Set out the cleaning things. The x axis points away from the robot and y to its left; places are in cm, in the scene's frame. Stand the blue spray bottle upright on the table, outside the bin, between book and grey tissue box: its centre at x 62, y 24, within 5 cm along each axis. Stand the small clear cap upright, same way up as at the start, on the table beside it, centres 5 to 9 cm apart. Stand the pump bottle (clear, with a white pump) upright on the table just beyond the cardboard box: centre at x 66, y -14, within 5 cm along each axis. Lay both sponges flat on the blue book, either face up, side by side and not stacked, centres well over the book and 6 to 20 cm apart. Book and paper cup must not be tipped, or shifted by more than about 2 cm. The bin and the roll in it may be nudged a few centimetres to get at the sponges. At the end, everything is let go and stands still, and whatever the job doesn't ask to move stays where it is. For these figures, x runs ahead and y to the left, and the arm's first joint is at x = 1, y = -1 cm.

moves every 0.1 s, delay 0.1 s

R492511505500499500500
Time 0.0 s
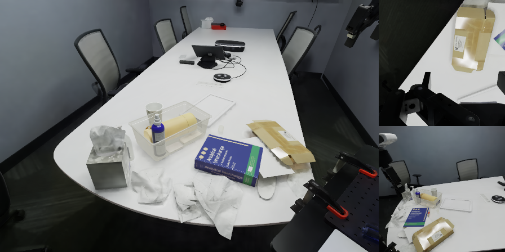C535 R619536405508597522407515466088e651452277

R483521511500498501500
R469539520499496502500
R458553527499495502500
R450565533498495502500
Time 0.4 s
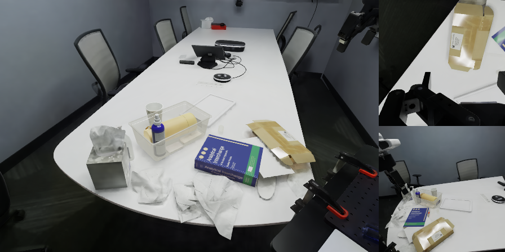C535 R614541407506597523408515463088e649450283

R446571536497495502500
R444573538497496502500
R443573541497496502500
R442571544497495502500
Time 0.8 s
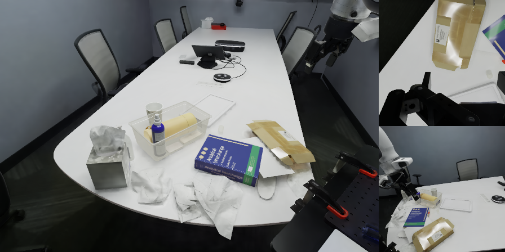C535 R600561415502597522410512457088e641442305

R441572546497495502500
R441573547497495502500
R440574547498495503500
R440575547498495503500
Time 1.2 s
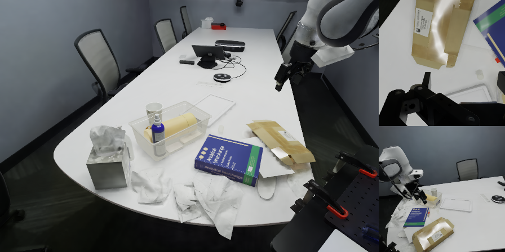C535 R584581425498598520413508451088e626443333

R440575547498494503500
R440575547499493503500
R440575548499493503500
R440575548500493503500
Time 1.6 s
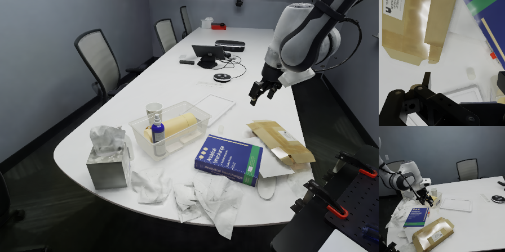C535 R568601435494598518416505446088e611455356

R440575548500493503500
R441572547500493504500
R443570546500494504500
R451558540500495504500
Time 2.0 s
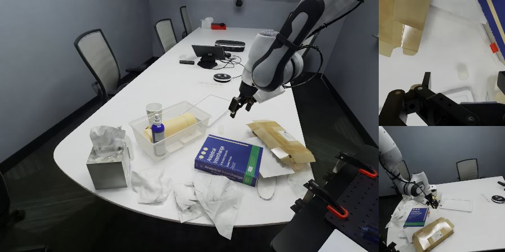C535 R552622445491598516419502441088e601473372

R460548536500496503500
R474530527500497502500
R484515520
R491505513
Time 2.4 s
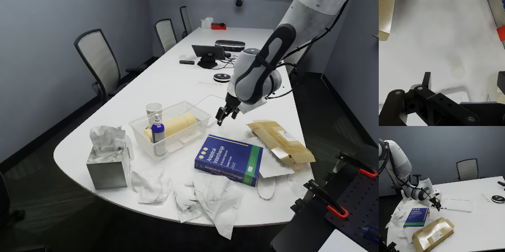C535 R542636452488598516421501438088e595489380

R495499509
R497498506
R498498505
R499499504
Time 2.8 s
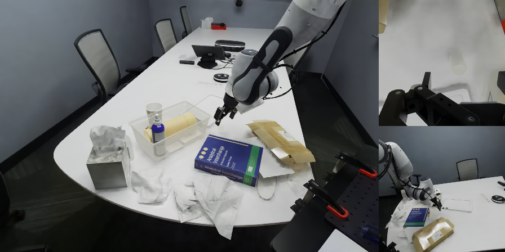C535 R541637454488598516422500438088e595491381

R499500502
hold
hold
hold
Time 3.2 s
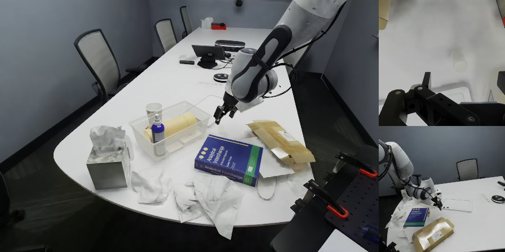C535 R541636455488598515422500437088e596491381

hold
hold
hold
hold
R499512502500500500484
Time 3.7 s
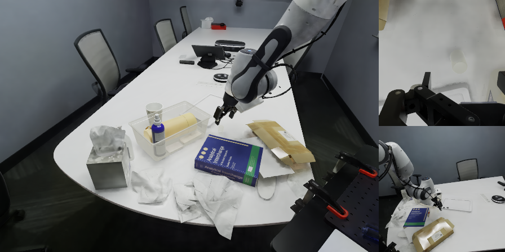C535 R540637455487598515422500437088e595492381

R497524504500500500484
R496534505501500500471
R494540507501500500480
R494531507501500501484
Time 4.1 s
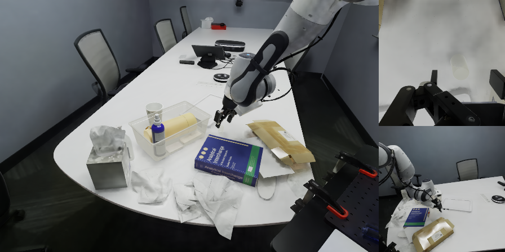C535 R540642455488598514422499437069e595496383

R494519508502500501490
R495508507
R495501507
R496498505
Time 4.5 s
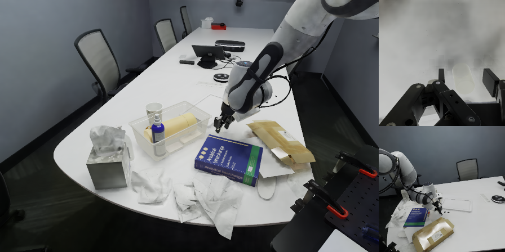C535 R540649455488598513422499438056e594502384

R497499503
R498500502502499501460
R499501501502499500460
R500501500501500500460
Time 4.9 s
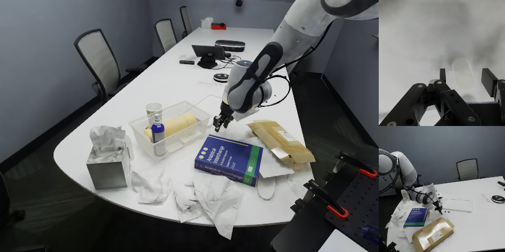C535 R539648456487598515422499437048e594502384

R501501500501500500460
R502500500500500499467
R503500500500500499475
R503500500500500499475
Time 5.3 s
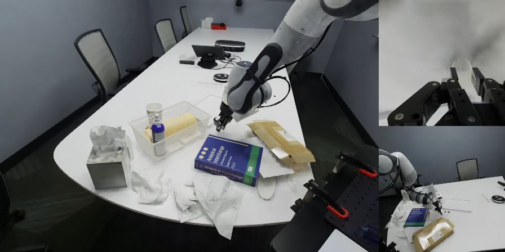C535 R538648456487598516422499437026e593503384

R503500500500500499475
R503500500
R502500499
R502500499
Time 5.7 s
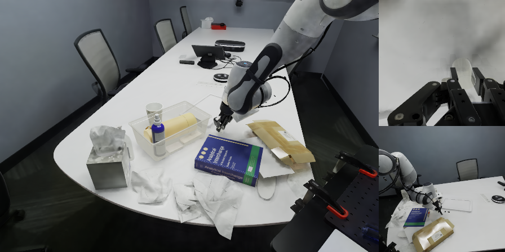C535 R539648457487598516422500437026e593502384

R502500499
R504486495
R505473491
R506451482
R507431474
R491432457
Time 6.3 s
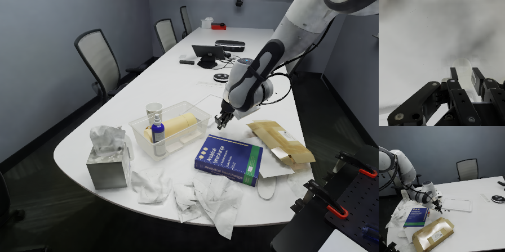C535 R539643456487598517423501437026e593498382

R475440442
R458462430
R448480426
R444493429
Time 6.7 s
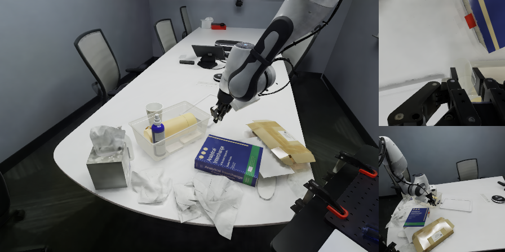C535 R530628444486598517423500436026e590484374

R443498435
R444501440
R444502444
R449512452
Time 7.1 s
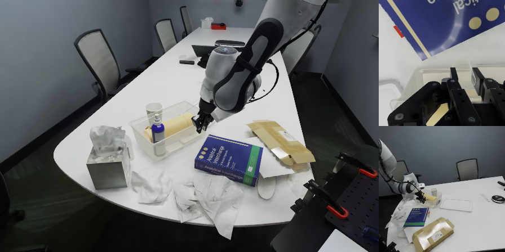C535 R511628423486598516423500436026e579483363

R452521460
R462536473
R469547483
R479547492
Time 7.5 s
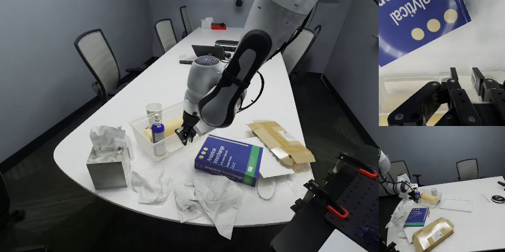C535 R498633409487598516423500436026e570487355

R483543498
R487533501
R489526502
R490516502
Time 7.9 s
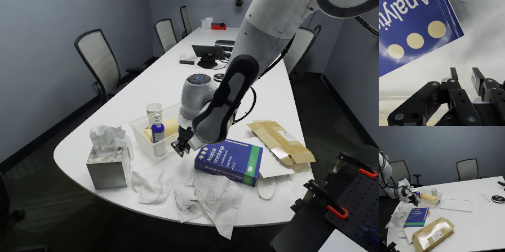C535 R495645407489598515423501436026e566497355

R490509501
R491504501
R491501500
R492501500
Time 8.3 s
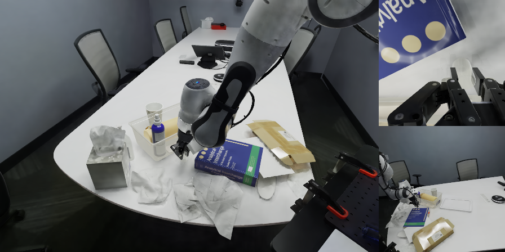C535 R495648407489598515423501436026e565500355

R493501499
R494502499
R496502499
R498502499
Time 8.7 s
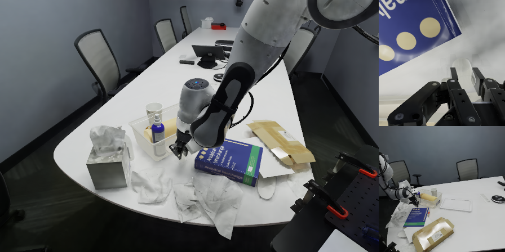C535 R493648407488598516423501437026e564500355

hold
hold
hold
hold
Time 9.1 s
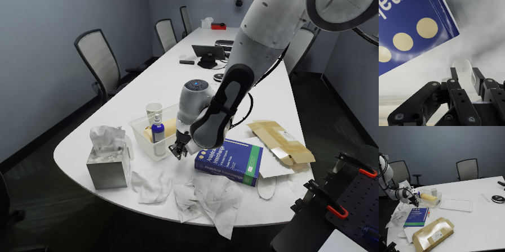C535 R493648407488598516422500437026e564501355

hold
R500499500500500500522
R500499500500500500522
R500499500500500500522
R500499500500500500514
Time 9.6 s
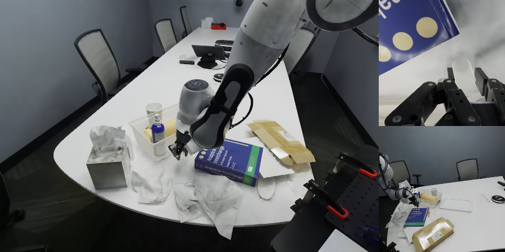C535 R493648407487598516422500437038e564501355

R500499500500500500505
hold
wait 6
R502484498
R503469497
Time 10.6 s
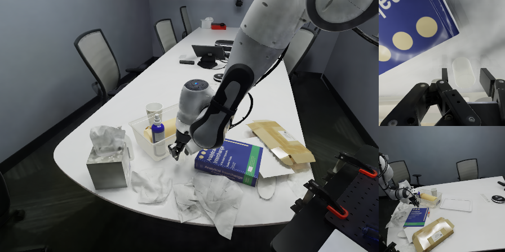C535 R493648408487598516422500437048e564500355

R506444494
R511424490
R513409486
R515402483498500497500
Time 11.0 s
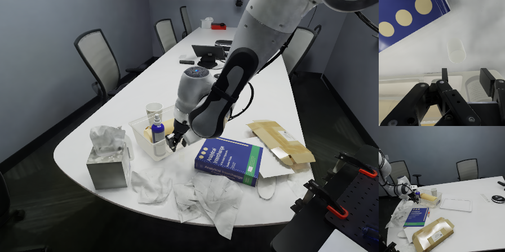C535 R490635409484597517422499437048e567492353

R503404486498500496507
R490411489498499496507
R472436502498499496508
R456459515498499497500
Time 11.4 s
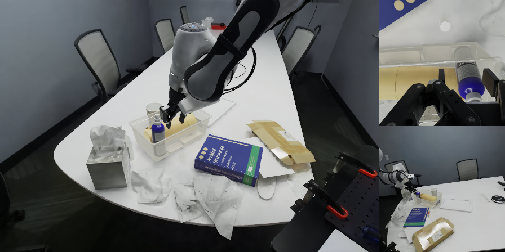C535 R486606408485597518422499438055e574475348

R455486525498500497500
R457506530498499497500
R471516524498499497500
R482518516498498498500
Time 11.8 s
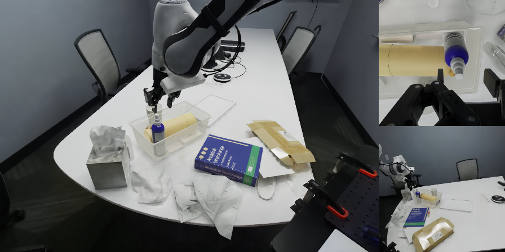C535 R474596413486597517421500439058e573477348

R491513509498498498500
R496507504498498498500
R498503502498498498500
R499502501498498498500
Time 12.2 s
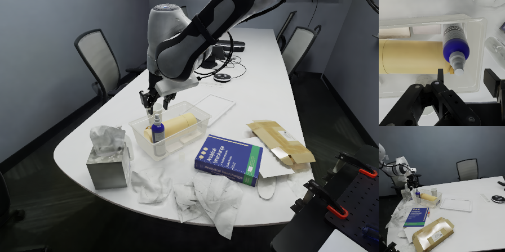C535 R471600416487598517421500439058e570483351

R500502501
R500503501
R501503501
R500502500
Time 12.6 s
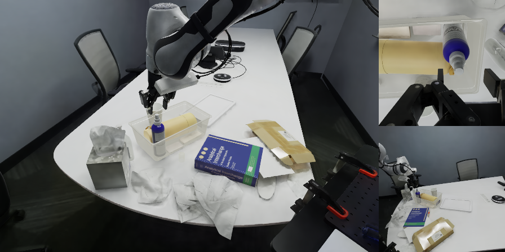C535 R471600416488598516422500438058e570483351

hold
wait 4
R500509501
R499518503
R497528505
